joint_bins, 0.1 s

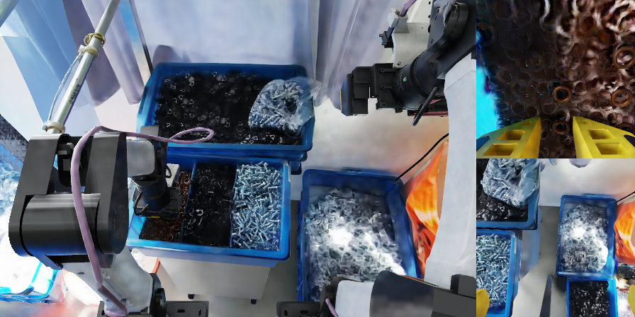R joints -13 76 98 -83 -5 -12, 272 -219 324, 48 -2 -87, 0 -100 2, 94. L joints 2 95 40 -34 -1 6, 235 182 -12, 1 2 -100, -6 -100 -2, 24. Camera -87 9 710, 55 0 -83, 0 -100 0

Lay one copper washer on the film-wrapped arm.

128 128 128 128 128 128 255 128 128 128 128 128 128 62
